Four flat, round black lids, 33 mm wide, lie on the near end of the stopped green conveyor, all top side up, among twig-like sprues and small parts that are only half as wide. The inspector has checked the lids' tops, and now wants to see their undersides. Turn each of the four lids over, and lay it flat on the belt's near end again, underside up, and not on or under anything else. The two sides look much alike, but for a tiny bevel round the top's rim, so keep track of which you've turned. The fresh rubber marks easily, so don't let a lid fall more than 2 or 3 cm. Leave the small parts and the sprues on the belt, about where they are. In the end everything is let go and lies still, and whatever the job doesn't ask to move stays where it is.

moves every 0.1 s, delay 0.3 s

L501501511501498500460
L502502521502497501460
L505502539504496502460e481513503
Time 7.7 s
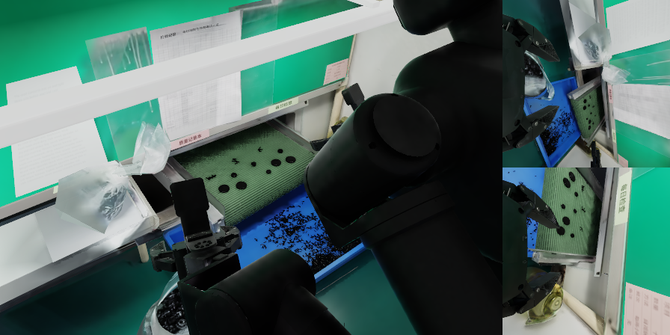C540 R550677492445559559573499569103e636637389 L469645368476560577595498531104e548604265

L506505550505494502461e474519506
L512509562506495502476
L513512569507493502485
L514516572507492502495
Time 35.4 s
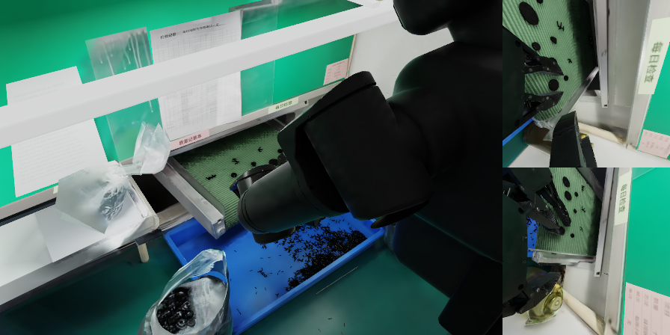C540 R550677492445559559573499569103e636637389 L529690488484530594599499517040e505624365

L504502499499501500489e503504495
L503497498500500499489
L501492499500500499489
L501486500
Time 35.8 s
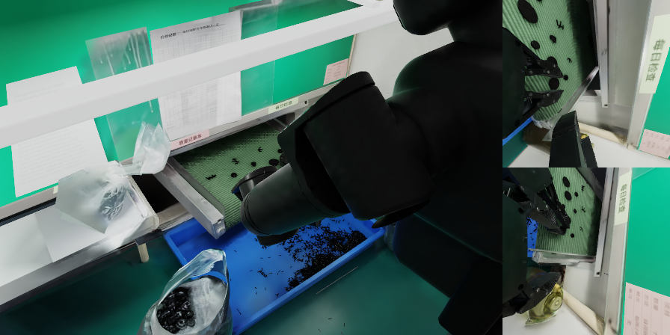C540 R550677492445559559573499569103e636637389 L529690488484530594599500516031e505625365

L499483501
L499488502
L499494502
L500498501
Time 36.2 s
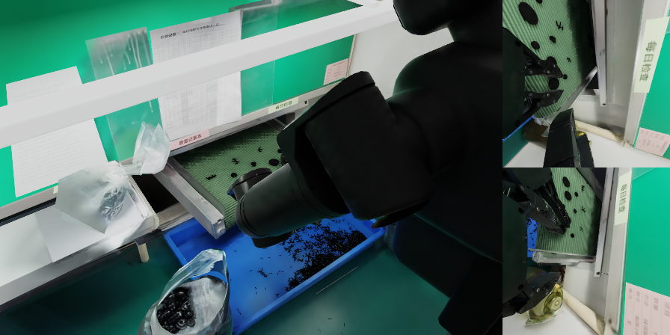C540 R550677492445559559573499569103e636637389 L530687487485531594599499517031e503624364

L500498501
L500498501
hold
hold
hold
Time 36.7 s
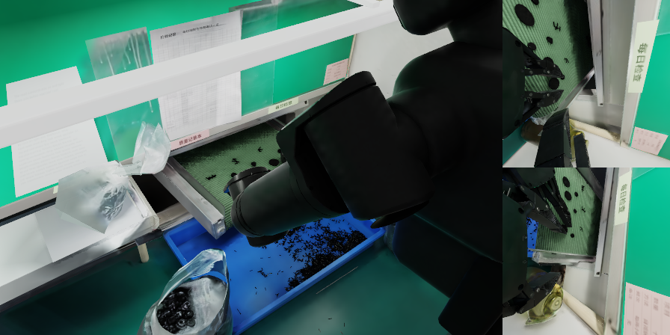C540 R550677492445559559573499569103e636637389 L529685488485530594599499517031e501624364

hold
L501498500500499486490
L501496500500497473490
L498496499498493456490
L500498498496491444490
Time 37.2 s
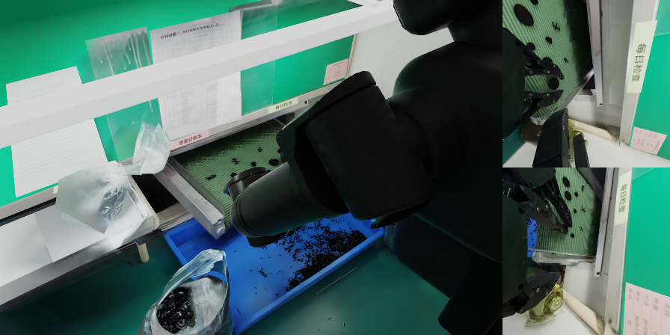C540 R550677492445559559573499569103e636637389 L530685488488533594598486517031e500625361

L498497499493487442490e502514473
L498499498490486443490e507513477
L500498499488484443490
L498500499485482445490
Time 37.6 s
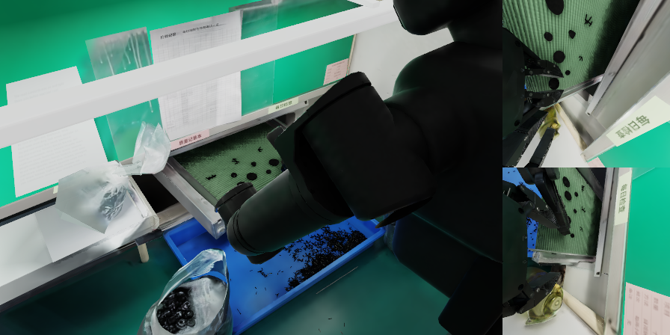C540 R550677492445559559573499569103e636637389 L531684488505545589558426534031e500628355

L500499501482480448490
L502499501480480450490
L503500502478478452490
L501502502476476454490
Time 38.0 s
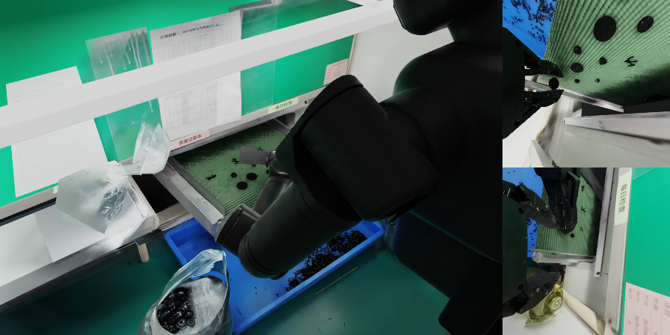C540 R550677492445559559573499569103e636637389 L530685487522556580481422560031e505631352

L505502503476476459490
L505502503476477464490e502486529
L504500504483484475490
L497499506489490486490
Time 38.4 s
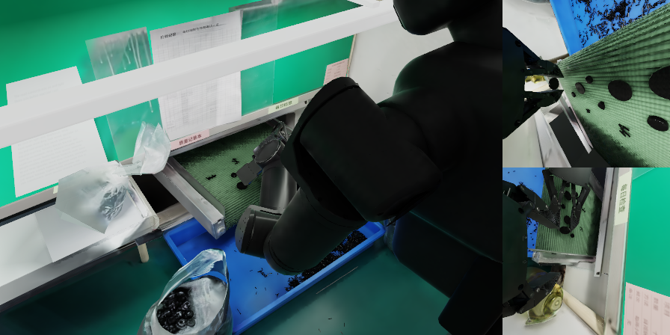C540 R550677492445559559573499569103e636637389 L531688486535565567425477562031e511630358

L499505503494495493490
L499506503
L501505502
L502504501
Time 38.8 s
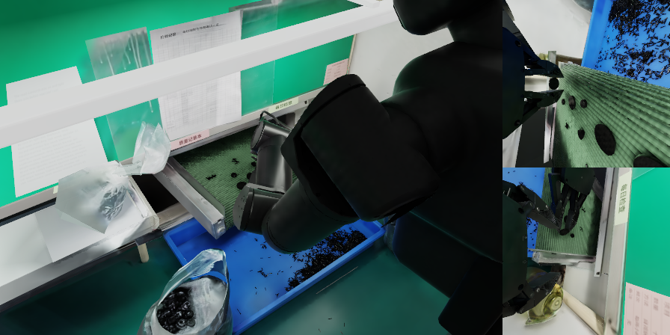C540 R550677492445559559573499569103e636637389 L530689487539567563415501552031e510627364

L502502501500500500514
L502502501500500500512
L502501501500500500509
hold
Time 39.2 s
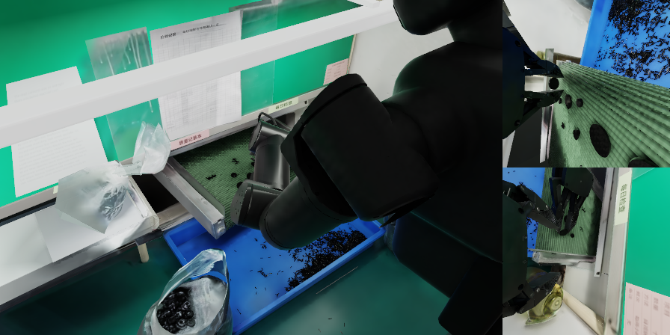C540 R550677492445559559573499569103e636637389 L530691487539567563415501552036e509626365

hold
hold
hold
hold
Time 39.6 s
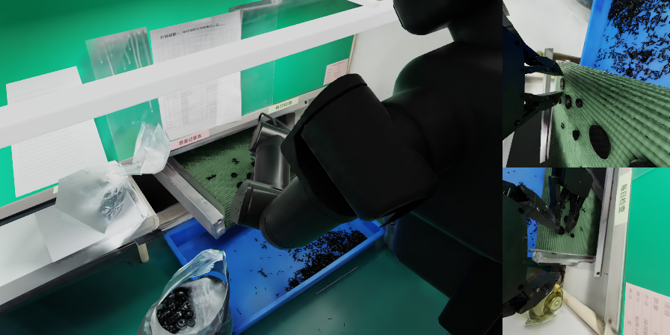C540 R550677492445559559573499569103e636637389 L531691487539567563415501553041e509626365

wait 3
L500491498
L500481497501500499500
L499472491503500498519
L497472484503500498519e507514478
L496475477503500499514e509517473
L500478474503499497505
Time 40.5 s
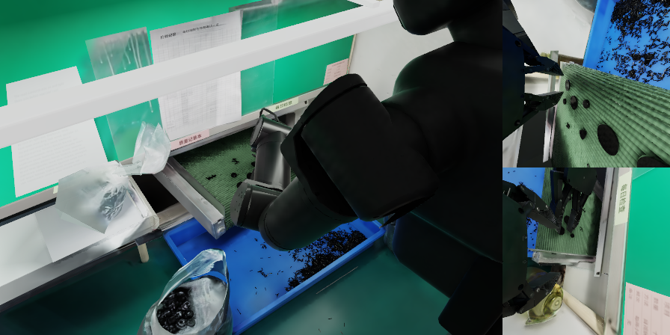C540 R550677492445559559573499569103e636637389 L531683485540566564415501553050e510628361

L498483474502500498500
L495489476502500499500
L497494486
L498500493
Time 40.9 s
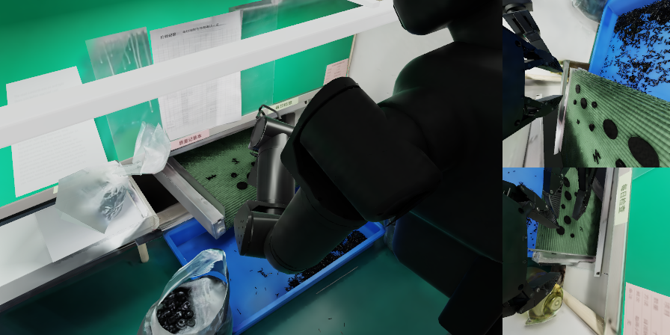C540 R550677492445559559573499569103e636637389 L530675477542563566415501552059e510632354

L499500498
Le504501500
Le504501500
hold
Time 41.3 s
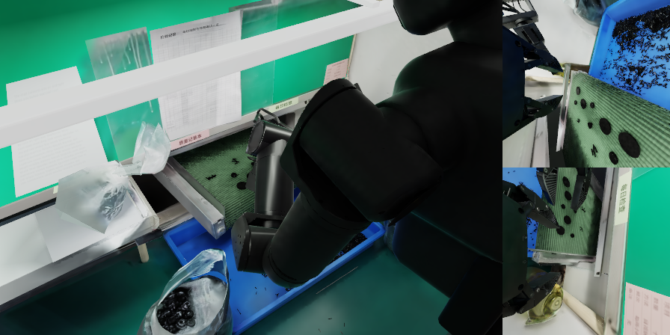C540 R550677492445559559573499569103e636637389 L530673474542562567415501552060e510633349

hold
hold
hold
hold
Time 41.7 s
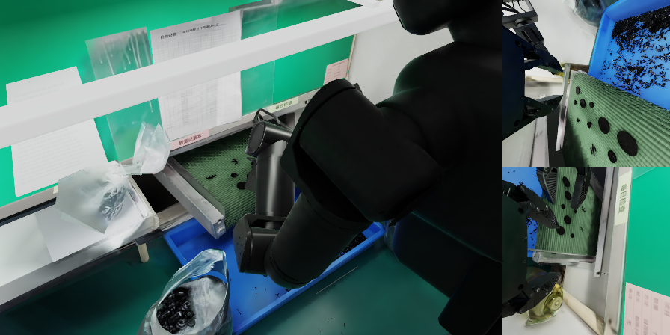C540 R550677492445559559573499569103e636637389 L529673473542562567415501553060e510634349

hold
hold
hold
hold
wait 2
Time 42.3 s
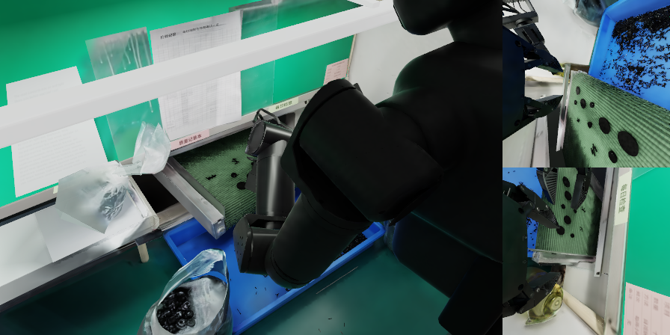C540 R550677492445559559573499569103e636637389 L529673473542562567415501553060e510634349

hold
hold
hold
hold
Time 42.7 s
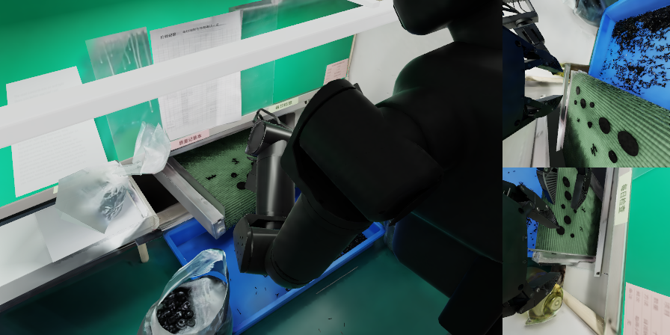C540 R550677492445559559573499569103e636637389 L529673473542562567415501552060e510634349

hold
hold
hold
hold
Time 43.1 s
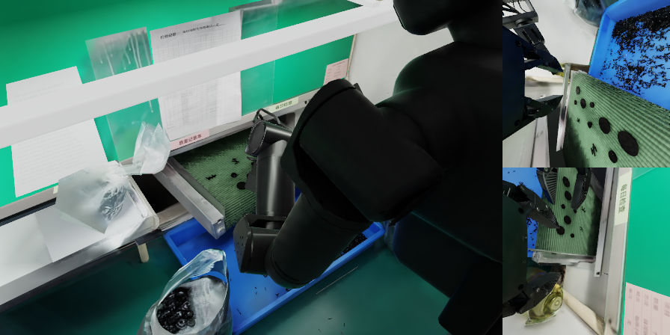C540 R550677492445559559573499569103e636637389 L529673473542562567415501552060e510634349

done
